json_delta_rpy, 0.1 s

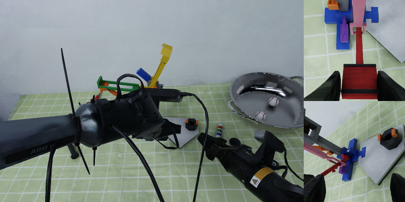R 276 -113 129, 84 42 -35, 6 -71 -70, 60. L 322 35 125, 47 -5 -88, -13 -99 -1, 33. Camera 13 14 547, 71 4 -70, 0 -100 -7

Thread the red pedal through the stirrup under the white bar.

{"right": {"grip": 0.60}, "left": {"position": {"x": 1.0, "y": -0.2, "z": -0.7}, "grip": 0.00}}
